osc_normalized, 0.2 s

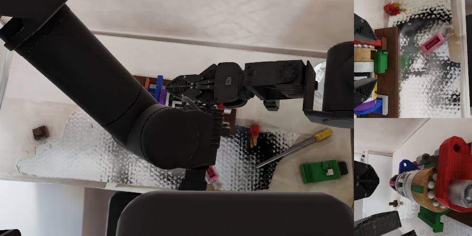R 341 64 139, 2 86 -51, -100 2 -1, 0. L 285 -2 100, 26 -4 -96, 5 100 -3, 64. Camera 135 36 855, 21 2 -98, 9 -100 0

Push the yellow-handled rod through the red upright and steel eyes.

[0.000, 0.000, 0.000, 0.000, 0.000, 0.000, 1.00, 0.015, 0.001, 0.005, 0.024, -0.014, -0.021, -0.19]
